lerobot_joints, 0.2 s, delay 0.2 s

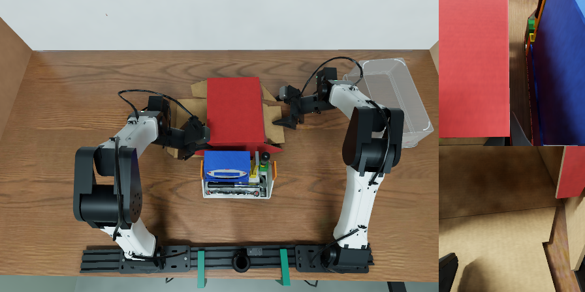R joints -2 142 102 -44 -57 -82, 479 -135 28, 11 83 -54, 99 -13 1, 92. L joints -3 109 64 -44 58 85, 321 97 94, -1 -84 -54, -100 -1 3, 2. Camera 32 53 820, 37 2 -93, 0 -100 -2
{"right_j1.pos": -2.2, "right_j2.pos": 141.6, "right_j3.pos": 101.8, "right_j4.pos": -44.2, "right_j5.pos": -56.9, "right_j6.pos": -82.5, "right_grip.pos": 99, "left_j1.pos": -3.2, "left_j2.pos": 108.9, "left_j3.pos": 64.0, "left_j4.pos": -43.7, "left_j5.pos": 57.8, "left_j6.pos": 85.4, "left_grip.pos": 3}

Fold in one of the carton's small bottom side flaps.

{"right_j1.pos": 1.6, "right_j2.pos": 132.9, "right_j3.pos": 82.9, "right_j4.pos": -24.6, "right_j5.pos": -62.3, "right_j6.pos": -71.3, "right_grip.pos": 99, "left_j1.pos": -3.3, "left_j2.pos": 109.1, "left_j3.pos": 63.9, "left_j4.pos": -43.8, "left_j5.pos": 55.6, "left_j6.pos": 85.6, "left_grip.pos": 0}
